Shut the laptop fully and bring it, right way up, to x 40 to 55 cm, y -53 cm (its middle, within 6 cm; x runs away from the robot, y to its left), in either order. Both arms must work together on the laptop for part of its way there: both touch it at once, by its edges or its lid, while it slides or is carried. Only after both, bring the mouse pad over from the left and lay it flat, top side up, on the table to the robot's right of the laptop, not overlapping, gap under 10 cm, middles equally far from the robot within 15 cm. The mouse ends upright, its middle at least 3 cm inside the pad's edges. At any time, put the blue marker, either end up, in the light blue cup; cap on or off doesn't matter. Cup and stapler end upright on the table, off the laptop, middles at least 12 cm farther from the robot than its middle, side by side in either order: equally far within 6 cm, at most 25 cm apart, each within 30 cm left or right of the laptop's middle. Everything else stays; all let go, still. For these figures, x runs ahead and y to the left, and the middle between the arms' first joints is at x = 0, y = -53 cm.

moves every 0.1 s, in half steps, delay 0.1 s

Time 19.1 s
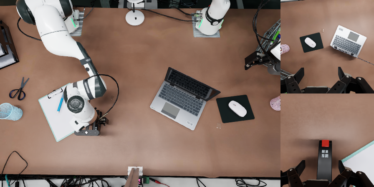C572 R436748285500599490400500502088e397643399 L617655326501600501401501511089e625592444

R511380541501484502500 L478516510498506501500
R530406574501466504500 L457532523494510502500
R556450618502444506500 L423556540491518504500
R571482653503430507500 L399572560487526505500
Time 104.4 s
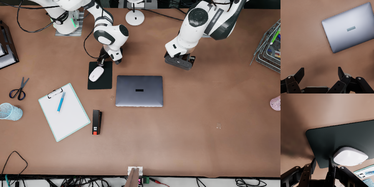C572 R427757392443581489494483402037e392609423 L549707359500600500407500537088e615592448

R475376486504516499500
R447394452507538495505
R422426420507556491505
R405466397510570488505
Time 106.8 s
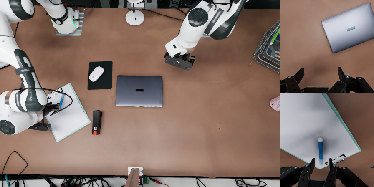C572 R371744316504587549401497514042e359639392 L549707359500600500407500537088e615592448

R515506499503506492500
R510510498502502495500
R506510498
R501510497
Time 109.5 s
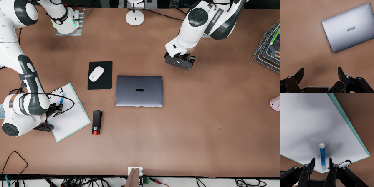C572 R373752317508585551401500516042e360645390 L549707359500600500407500537088e615592448

R501534485
R501526485
R501520485
R501516485
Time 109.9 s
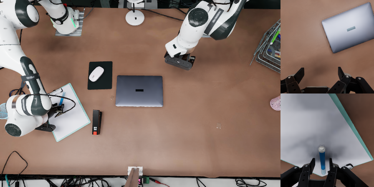C572 R374755318508585552401500516042e360646390 L549707359500600500407500537088e615592448

R501516485
R501516485496502500460
R499516485496502500460
R499514487496500500460
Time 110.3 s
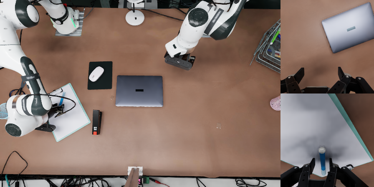C572 R374755317508586551401500516035e360647390 L549707359500600500407500537088e615592448

R500510489498500501472
R500506494498500501486
R500506494498500501486
R500506494498500501486
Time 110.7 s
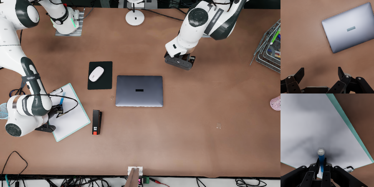C572 R374756316508586550401500517014e360647390 L549707359500600500407500537088e615592448

R500506494
R500506494
R500506494
R500506494
R500506496
R500506496
R500506496
R500506496
R500478496
R499450496
R490420495494502502490
R481392501489504504490
R455362505476510511490
R429342510464514518490
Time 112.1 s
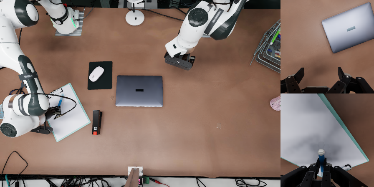C572 R373750311508589545401500517014e360643391 L549707359500600500407500537088e615592448

R409332524453520522490
R398328541450522526490
R390338553449524528490
R383352558448524531490
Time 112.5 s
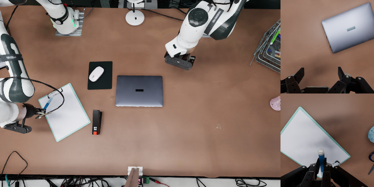C572 R361728303504598519403499526014e358622403 L549707359500600500407500537088e615592448

R371378554444524532490
R362400548441524531490
R352430544441526531490
R344450540442526528490
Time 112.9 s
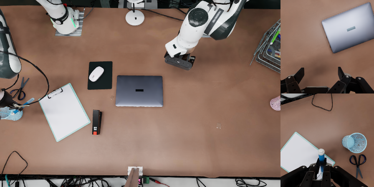C572 R342709301490599487407495537014e357605421 L549707359500600500407500537088e615592448

R343474537444524526490
R345492531445522523490
R366502530452520520490
R386508527459516516490
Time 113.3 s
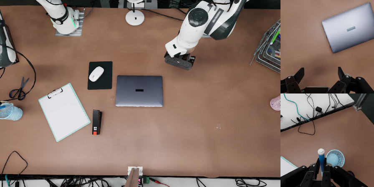C572 R316703299473587459413496549014e355600429 L549707359500600500407500537088e615592448

R426508524471512509490
R456508519480508503490
R487508516489506500490
R508504514496504500490
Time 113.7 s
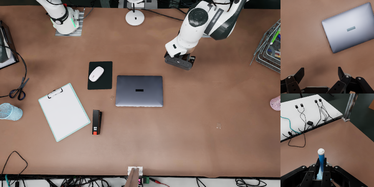C572 R301704300465577447416499554014e352601429 L549707359500600500407500537088e615592448

R515502516
R513500517
R509500518
R503500520
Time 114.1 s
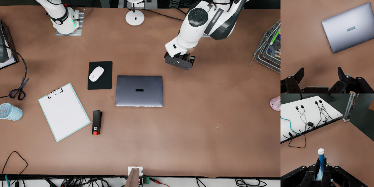C572 R301705299464576446416499555014e352601428 L549707359500600500407500537088e615592448

R503500520
R505498518
R506498517
R508496514
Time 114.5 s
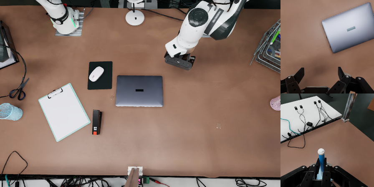C572 R301705300464576447417499556014e352601428 L549707359500600500407500537088e615592448

R507494512
R504494509
R502496506
hold
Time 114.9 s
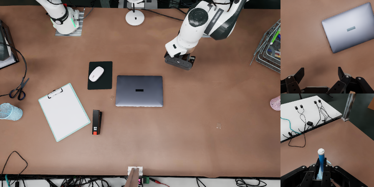C572 R302704302464577447417500556014e353600430 L549707359500600500407500537088e615592448

hold
R497504497
R497504497
R497504497
R497504497
R499504496
R499504496
R499502496
R499502496
R499502496
R498502494
R498530494
R499560492
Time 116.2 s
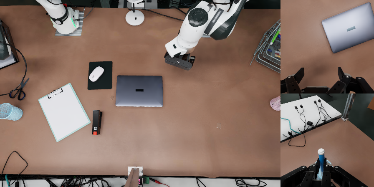C572 R302705302464577447417499556014e353600430 L549707359500600500407500537088e615592448

R498586490
R500600483
R500604478
R500600477
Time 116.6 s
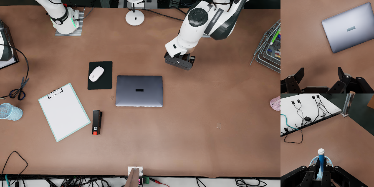C572 R302716304463578449417498556014e354603424 L549707359500600500407500537088e615592448

R500590477
R500580477
R498562479e530554437
R498548479e520546452
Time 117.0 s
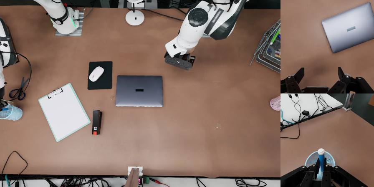C572 R302730304463578449417498556014e359611413 L549707359500600500407500537088e615592448

R495528482e508530469
R496512484e498516484
R497500486494498496526e493506494
R496494489497498497526e491502499
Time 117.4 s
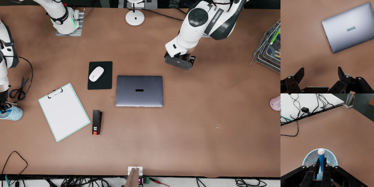C572 R302735302463577449417498556014e363616407 L549707359500600500407500537088e615592448

R499496492497498497526
R500498496497498497518
R500498500497500497506
R500502504
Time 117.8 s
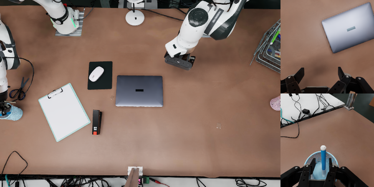C572 R302734301463577447417498555039e363616407 L549707359500600500407500537088e615592448

R500506506
R500506506
R501504504e492498501
Re492498501
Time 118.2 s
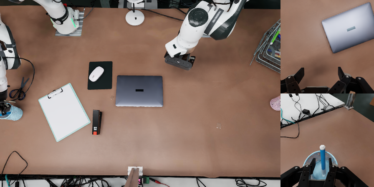C572 R302734301464577447417500556040e363616407 L549707359500600500407500537088e615592448

Re492498501
Re492498501
Re492498501
Re492498501
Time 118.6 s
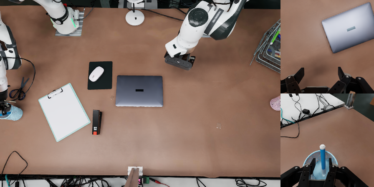C572 R302735301464577447417500556040e362616407 L549707359500600500407500537088e615592448

R503466503e480472527
R507436508e469448555
R514440508507500495500
R516430502512502491500
R508432499512502493500
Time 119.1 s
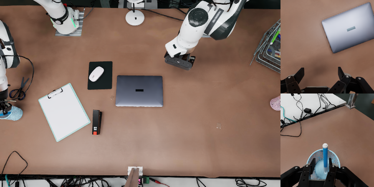C572 R305733302466579448417501555040e359613411 L549707359500600500407500537088e615592448

R513432495518500491500
R512444498519500493500e462468553
R529472493527500486500
R540494487533500481500
